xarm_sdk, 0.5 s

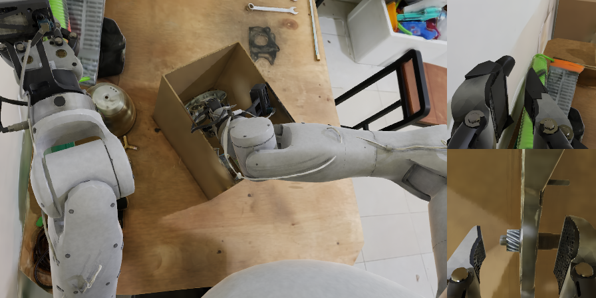R 478 -17 115, 64 12 -76, -66 -42 -62, 58. L 487 304 419, 95 31 0, 31 -95 0, 7. Camera 151 192 848, 29 -30 -91, -9 -96 28
right.set_servo_cartesian([478.3, -16.6, 115.4, -140.7, -10.6, -66.4])
right.set_gripper_position(406)
left.set_servo_cartesian([487.3, 304.3, 419.0, -118.3, -90.0, -43.6])
left.set_gripper_position(53)

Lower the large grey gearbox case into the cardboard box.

right.set_servo_cartesian([470.2, -24.6, 233.6, -140.4, -10.5, -66.5])
right.set_gripper_position(407)
left.set_servo_cartesian([487.2, 304.4, 418.9, -146.9, -90.0, -15.0])
left.set_gripper_position(48)
